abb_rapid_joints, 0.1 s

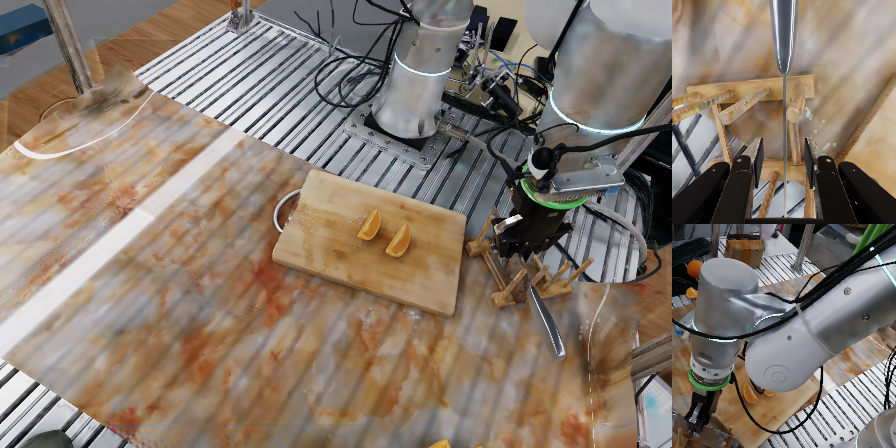R joints 34 -14 22 132 7 58 12, 299 328 88, -10 13 -99, 60 -78 -17, 33. Camera 853 200 693, -57 -22 -79, -49 86 12
MoveAbsJ [33.9,-14.5,22.2,132.4,7.1,58.5,11.7], vmax, fine, tool0;
g_MoveTo 33.4;

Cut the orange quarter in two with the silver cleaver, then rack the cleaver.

MoveAbsJ [32.9,-11.6,22.5,130.9,8.2,54.3,10.8], vmax, fine, tool0;
g_MoveTo 33.6;
